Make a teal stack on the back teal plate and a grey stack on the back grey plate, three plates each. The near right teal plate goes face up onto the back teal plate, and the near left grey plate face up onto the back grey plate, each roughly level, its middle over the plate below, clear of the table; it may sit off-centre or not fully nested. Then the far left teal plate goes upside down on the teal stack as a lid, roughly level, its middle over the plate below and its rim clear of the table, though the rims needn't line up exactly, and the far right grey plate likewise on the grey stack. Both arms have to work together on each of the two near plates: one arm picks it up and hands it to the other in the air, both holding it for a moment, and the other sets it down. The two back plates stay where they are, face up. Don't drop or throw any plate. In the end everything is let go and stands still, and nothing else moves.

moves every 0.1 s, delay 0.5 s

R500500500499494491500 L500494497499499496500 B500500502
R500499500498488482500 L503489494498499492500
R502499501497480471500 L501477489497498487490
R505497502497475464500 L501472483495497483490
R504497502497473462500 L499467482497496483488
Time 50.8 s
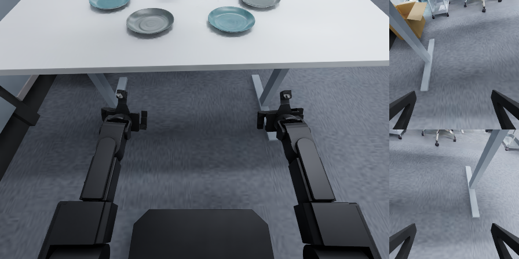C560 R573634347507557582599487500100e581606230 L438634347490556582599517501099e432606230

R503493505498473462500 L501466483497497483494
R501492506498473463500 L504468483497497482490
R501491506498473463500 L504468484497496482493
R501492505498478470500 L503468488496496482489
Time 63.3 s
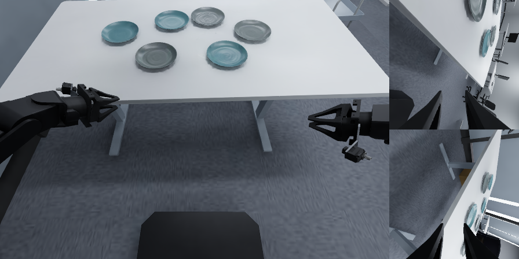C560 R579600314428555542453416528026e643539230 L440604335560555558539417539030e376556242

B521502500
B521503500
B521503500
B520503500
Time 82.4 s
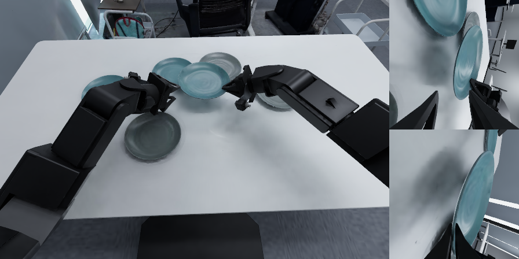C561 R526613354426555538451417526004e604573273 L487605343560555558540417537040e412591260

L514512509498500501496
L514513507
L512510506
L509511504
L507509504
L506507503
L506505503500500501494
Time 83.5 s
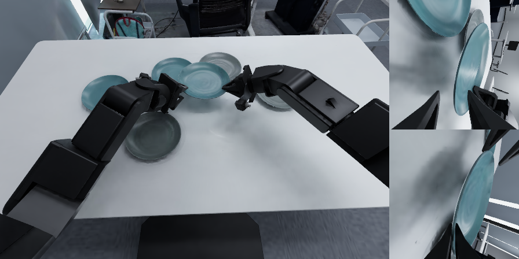C561 R526613354426555538451417526004e604573273 L493610348559556558541417539036e418592264

L503503499500501501470
L502501499500501500485
hold
hold
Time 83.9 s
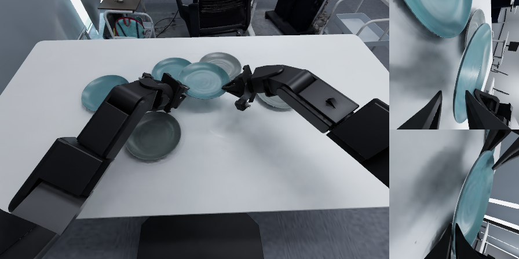C561 R526613354426555538451417526004e604573273 L495612350559557558541418539030e420592265

hold
hold
hold
hold
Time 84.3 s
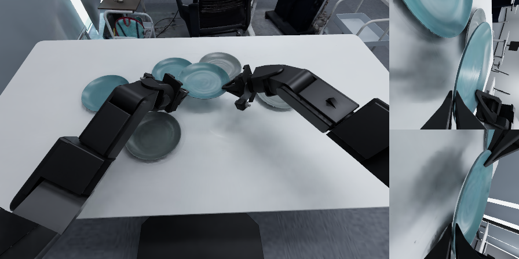C561 R526613354426555538451417526004e604573273 L495613350559557558541418539003e420592265

hold
R500500500500499500522
R500500500500499500522
R501500500500500500517
R502501501 L498498501
R502501500 L498498501
R502501500 L499498500
R502501501
R507497499
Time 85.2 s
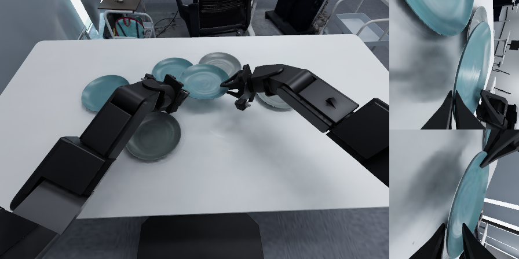C561 R525612354425554537452416525025e604573273 L496613350559557557542418539003e420592265

R511494496
R521486491 L490500508500499500498
R534481488 L481501516500498501498
R530486493 L482501515500497501498
R518495494 L475501518500497502498
R509500493 L472501521499498501498
R509498492 L465501528499496502498
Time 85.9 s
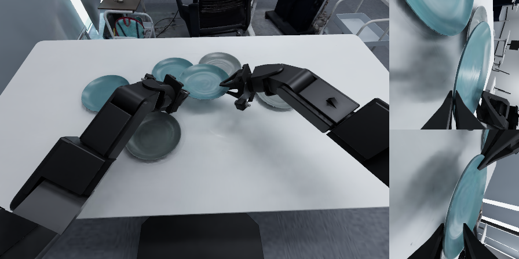C561 R525610352424554536452416524025e606572272 L496613350560556557541417539003e420592266

R513499494 L470501522500496502498
R513501496 L473502519499497501498
R509503497 L471504520499497501498
R507504497 L465502527500496502498
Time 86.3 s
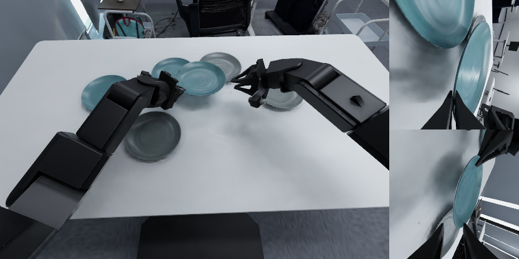C561 R532605351425554537451416523025e612569269 L490614356559557557541418540003e418590268

R507504497 L469501521500496502498
R507503498 L475504516499496502498
R505500499 L480506512
R502499500 L481504513
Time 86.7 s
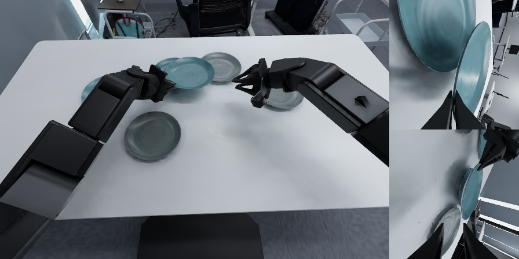C561 R534604350425554538451416523025e613568269 L481615364557558558540418542003e416586271

L482504512
L483504509500498502498
L486504507499498502498
L490502504
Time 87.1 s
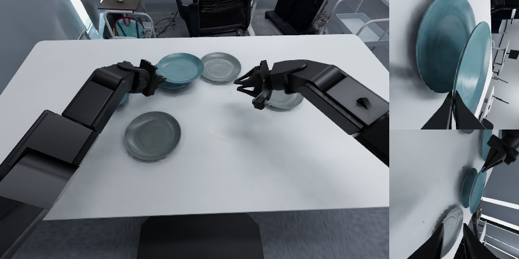C561 R535605349425554538451416525025e613568268 L474616371555558559539419544003e414583274

L492502504
L494504502
L495507502
L495509501
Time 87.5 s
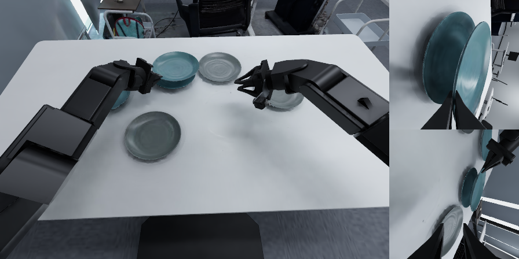C561 R535605349425554538451416524025e613568268 L470617374554559560538419545003e414581276

L497506500
L499503499
hold
hold
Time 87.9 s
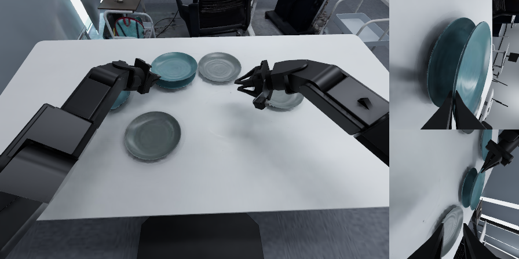C561 R535605349425554537451416525025e613568268 L468618375554559561538419544003e414581276

hold
hold
hold
hold
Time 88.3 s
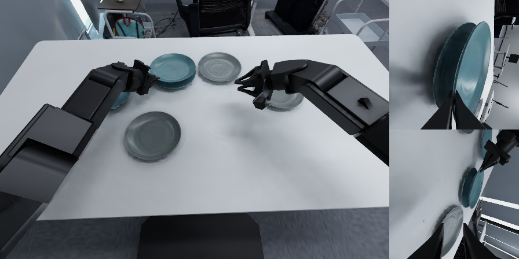C561 R535605349425554537451416525025e614568268 L467620375553559561538419545003e414581276

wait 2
L501502501
L502504502
L503508504
L505511506
L508508506
L509503505
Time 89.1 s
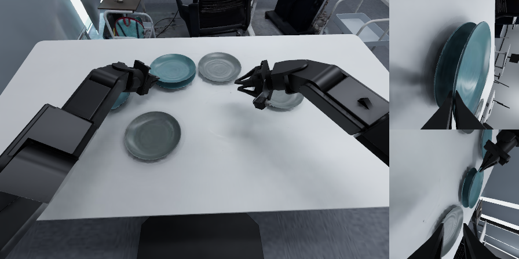C561 R535605349425554537451416525025e614568268 L467620375553559561539420545003e414581276

L506498505501500500514
L505496505500500500512
L502493500500500500511
L498491495
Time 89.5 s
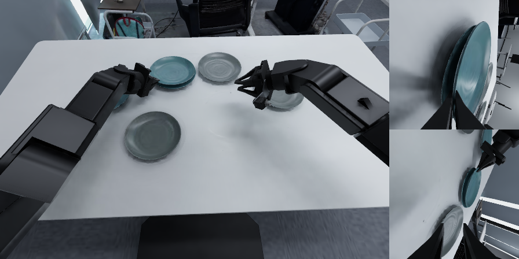C561 R535605349425554537451416525025e614568268 L467625376552560560539420545003e415581277

L489485485
L481483476
L479490480
L482489479501500499504
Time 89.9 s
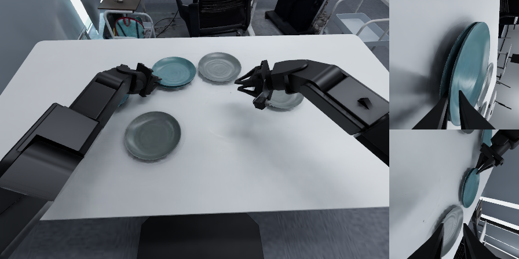C561 R535605349425554537451416525025e614568268 L468624377552560560540420545014e415581277

L485485475
L480486471501501500500
L482492467
L488497463500501499500
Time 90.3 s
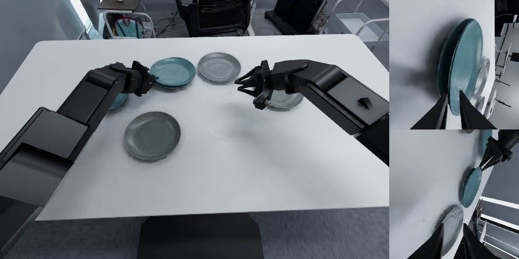C561 R535605349425554537451416525025e614568268 L463618371552560561541420544015e410581272

L491501460
L488503460500501499500
L488500461
L488502460
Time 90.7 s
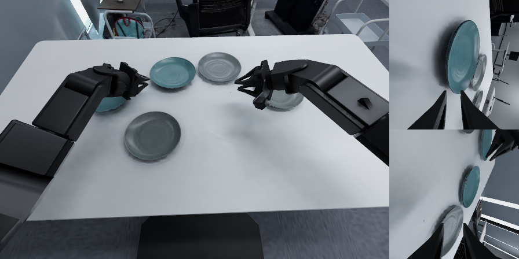C561 R535605349425554537451416525025e614568268 L458612363554558561540419542018e402581264

L490501460500501500505
L491500459500502500505
L489500460
L489500460e491498459
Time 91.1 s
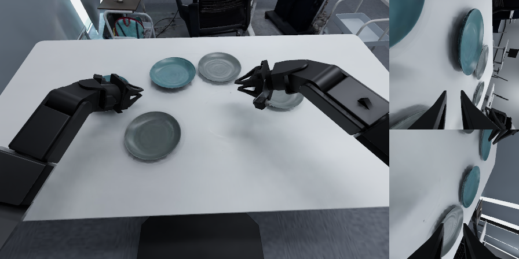C561 R535605349425554537451416525025e614568268 L454613348556557560539418542018e395582251

L490500460500501500500e493498458
L491501460
L490501460500501500500
L488500460
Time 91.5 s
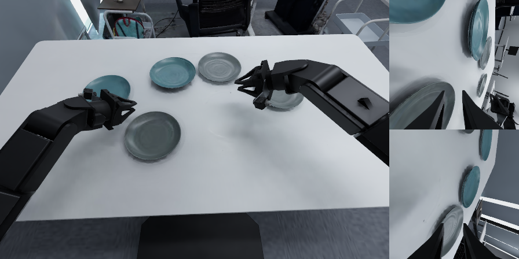C561 R535605349425554537451416525025e614568268 L451613333557557559540418541022e390582237

L489501460499501500500
L490501460499501500505
L490501463500501500505e499488461
L491501468e502491465
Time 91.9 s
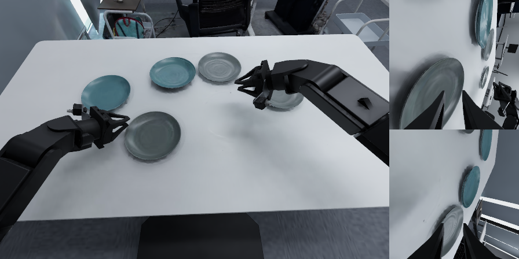C561 R535605349425554537451416525025e614568268 L448613319558556559540417539022e386580223

L493501475
L500504481
L501508485
L501510488499500499500
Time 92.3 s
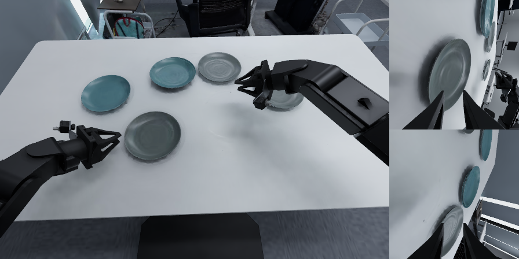C561 R535605349425554537451416525025e614568268 L444613304560556558541417538026e383574210

L500510489
L500512493
L501513496
L502512499
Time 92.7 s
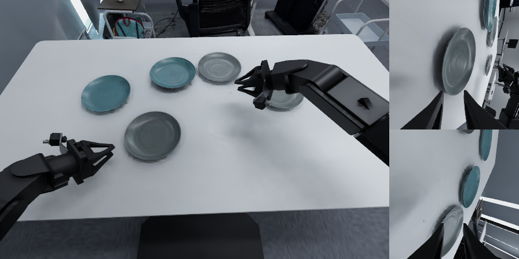C561 R535605349425554537451416525025e614568268 L442614298560555558541417537026e382572201

L503511501
L502508503
L501504503
L500503501
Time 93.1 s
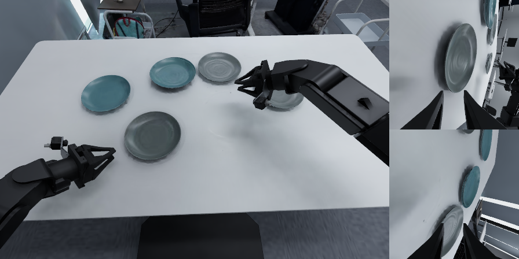C561 R535605349425554537451416525025e614568268 L442616296560555558541416536026e383572200

L500502501
L500502500
L500502501
hold
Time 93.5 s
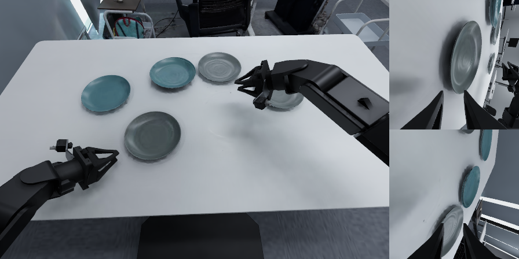C561 R535605349425554537451416525025e614568268 L443618296560555557541417537026e384573200

hold
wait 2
L501506502
L503511505
L506514506
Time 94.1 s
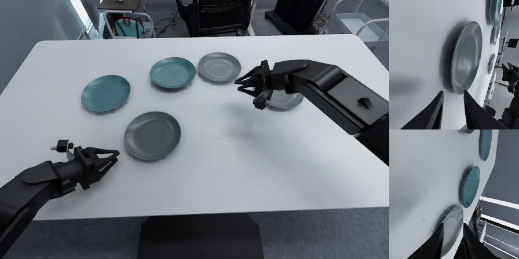C561 R535605349425554537451416525025e614568268 L443619296560555558540417538026e385574200

L508512508
L510510510
L512507512
L512506512500500500495
L512506512500500500495
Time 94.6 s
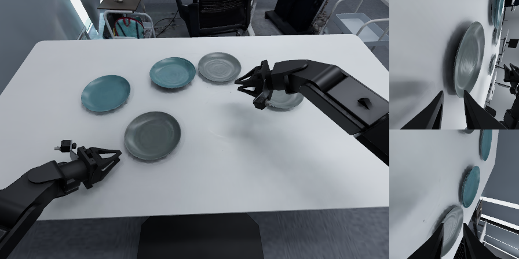C561 R535605349425554537451416525025e614568268 L445622298560555558541417538026e386576202

R500498501 L509508509500500500486
R500498502 L507508506500500499489
R500496504 L503506501499500500484
R501494506 L500503500499500500490
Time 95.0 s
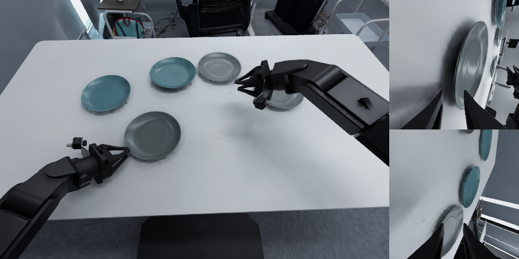C561 R535605349425554537451416525025e614568268 L449626302560555558541416537025e389581206

R502492509500501500508 L500489500
R503489512501501500508 L500479501
R502486515502500500509 L507471509
R502488515501500500505 L513465520503501500498
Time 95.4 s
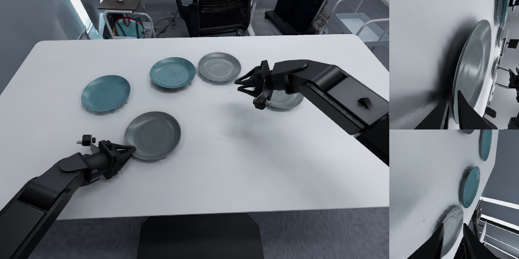C561 R535605349425554537451416525025e614568268 L452628305560555558540416537003e391584209

R501491512 L512467522505501499498
R499493510 L518477522504502499498
R496493509 L522491522
R496493510 L528490531
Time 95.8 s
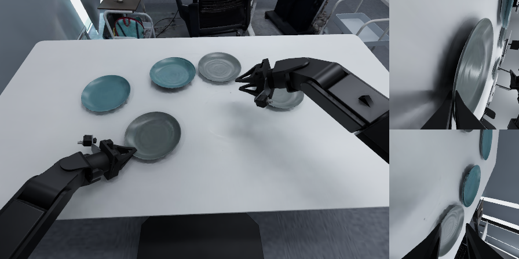C561 R537604351425555537451417526034e614567269 L453627304559558556540419542003e392585211

R493492508 L516491521
R492495507501500501506 L513494519
R492497507501499501506 L516498522
R491497507 L524493532
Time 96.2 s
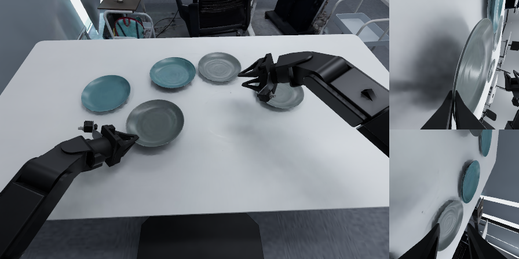C561 R539603354426556537451417527036e614566270 L459620314559557557541418540003e393587220

R492496506 L516490521
R491497505 L514494519
R491499505 L516498522
R489500506 L524493532
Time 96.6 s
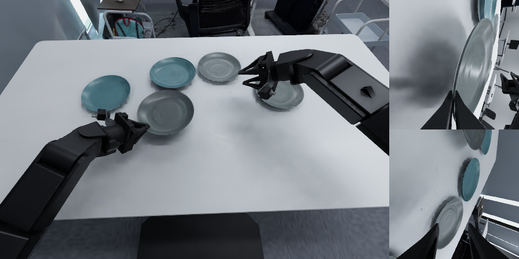C561 R539603355425555537452417526041e613566271 L465619322559558557541418540003e398591230

R491498505 L516491521
R492498505 L513495519
R492498505 L516499522e511497525
R491499505 L523494531
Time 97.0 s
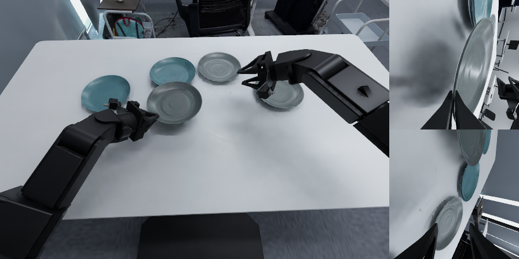C561 R538603356425555537452416526041e612566272 L473618331559557557541418540003e404593240

R490497504 L516490521
R492497504 L513494518
R493497504 L513500517
R492498504 L516496521
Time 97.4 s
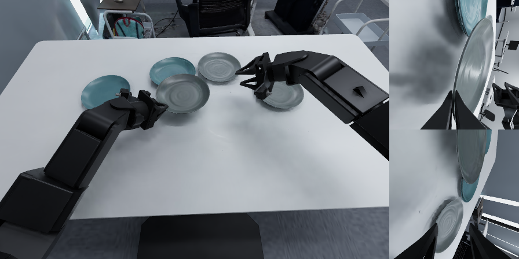C561 R538605357425555537452416527041e611566272 L479617340558557558541418540003e410594250

R492498504 L514492519
R492497503 L509494515
R493497503 L505497508
R492496503 L504498506
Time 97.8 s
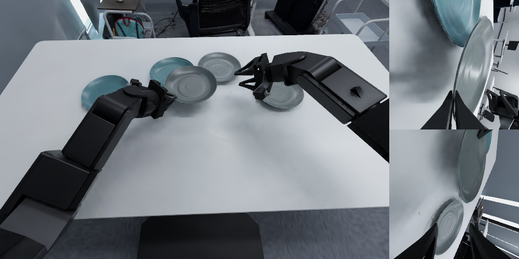C561 R537605357425555537452416527041e610567273 L486616348559557557541418540003e416593259

R493497503 L505497507
R492497503 L506495509
R494497503 L506493508
R497497503 L505494507
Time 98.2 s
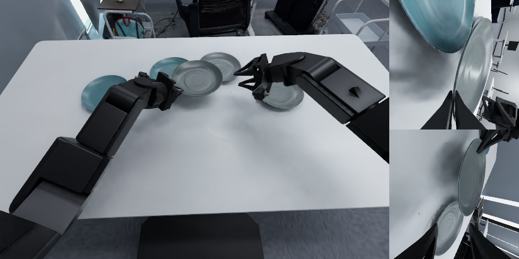C561 R537606357425555537452416527041e610567273 L491614354559556557540417539003e420592265

R499498502 L506495507
L505495507
L503495504
L501495502
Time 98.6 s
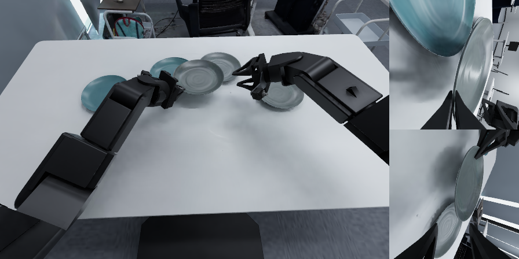C561 R535605357425554537452416526041e609567274 L492614356559556557541417539003e422592267

L500496501
L501496501
L501496501
L500496501
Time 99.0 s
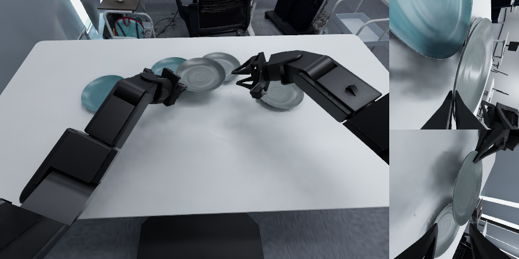C561 R535605358425554537452416525041e609567274 L494614358559556557540417539003e423592268

L500497501
L500497501
L500498501
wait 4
R494504502
R488508505500500499500
R483511506499500499496
R484510506
R489508506500501499500
R493508505
R493506504
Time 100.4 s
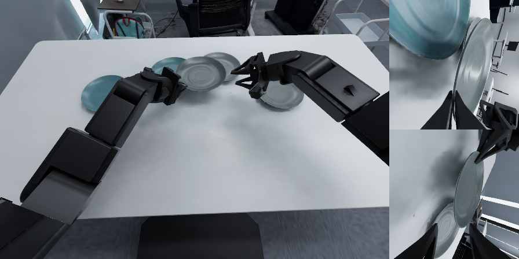C561 R533607359425555537451417525041e607568275 L494613358560556558540417539003e424591269

R495504503
R496503502500500499493
R496503503500500499493
R495503503
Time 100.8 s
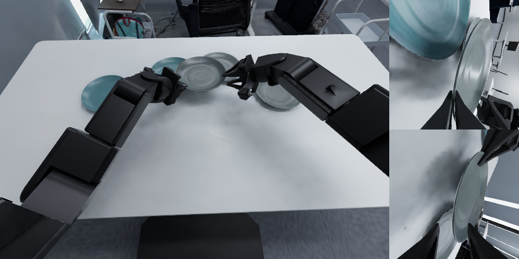C561 R527610361426556537450417526037e602569278 L494613358560556558540417539003e424591269

R494503503
R498503502500500500471
R500501501500500500471
R502500500500500500485
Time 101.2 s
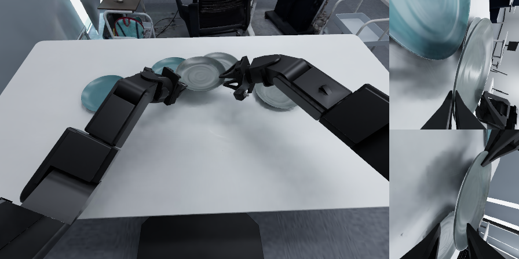C561 R525612362426557537450418526030e600570280 L494613358560556558540417539003e424591269

hold
hold
hold
hold
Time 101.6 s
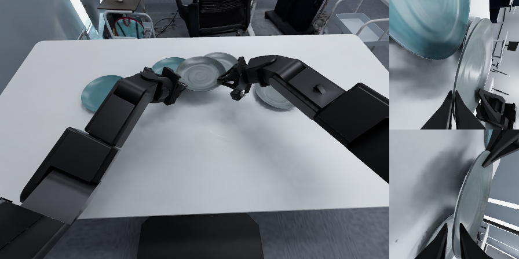C561 R523613363426557537450417526004e598570281 L494613358560556558540417539003e424591269

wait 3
L500500500500500500522
L500499500500500500522
L500500499500500500517
hold
L500502498
L500502498
L500502498
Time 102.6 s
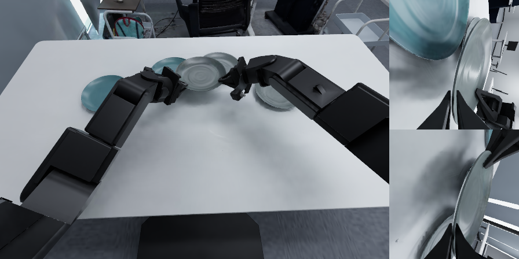C561 R524613363426556537450417526004e598570281 L494613359560555558540417538021e424591269

L492495491
L485488485
R502500503500503500498 L475484481
R504500506500505500498 L462488481500498501500
R505501506499505500498 L460490483500497501500
R508500510499508500498 L462495487500497500500
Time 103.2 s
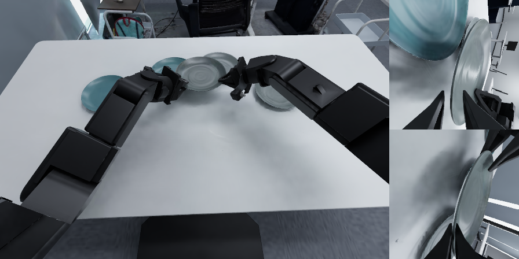C561 R524613363426556537450417526004e598570281 L494612358560555558540417538024e422591268

R511500513499511501498 L460501492500497500500
R510500513499511501498 L455506495499496501500
R504502508499507501498 L465506496499496502500
R501503507499507502498 L467506496499496501500
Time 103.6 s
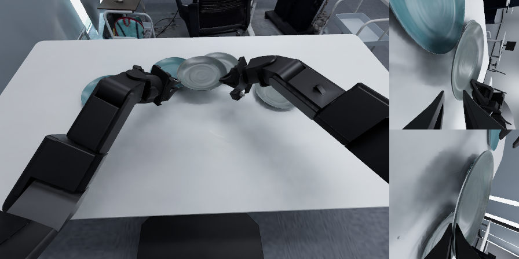C561 R525613365429558540449418528004e598570281 L485606352560555559539416538024e416591263

R502502510499510502498 L465505495499497500500
R504502510498511502498 L454508495498495501500
R502501507499507502498 L463507496498496502500
R503501510499509502498 L470507496498497501500
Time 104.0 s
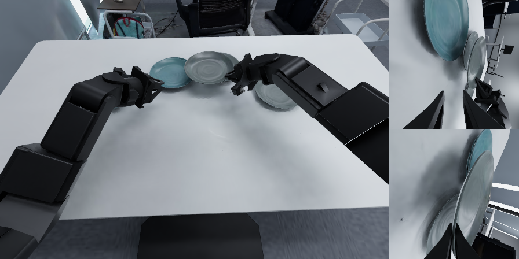C561 R531614370436559550452419535004e598570280 L471606351557555561538416540024e408589257

R506503513499512501498 L473507496499497500500
R504503512499510502498 L470509496498496501500
R502506508498507502498 L479509496497498501500e488492492
R501509505498506502498 L488506497
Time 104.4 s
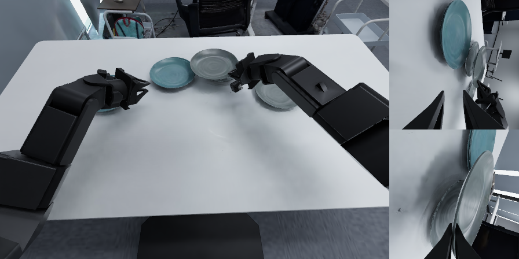C561 R535614374443559558457419541004e597572280 L460606351555554564536416540024e403588253

R499508504499505502498 L491504498
R497507503499504502498 L493505498
R496505501499502502498 L494504498
R495505500 L495504498
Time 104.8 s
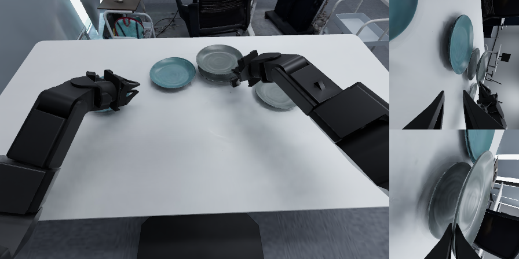C561 R539615379452559565463419547004e595573280 L454606350554553565534415541024e400587250

R495507500 L497503498
R495510499 L499502498
R494509497 L499502498
R493506497
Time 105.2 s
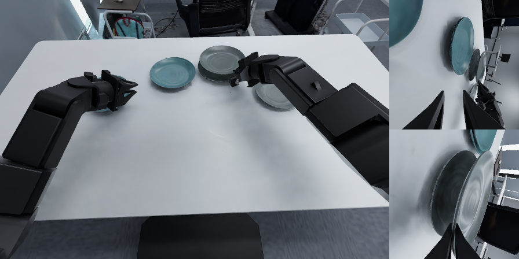C561 R541618381456560567466420549004e593574281 L452607350553554565535416542024e398586250

R493503498
R493501498
R492500498
R493501498
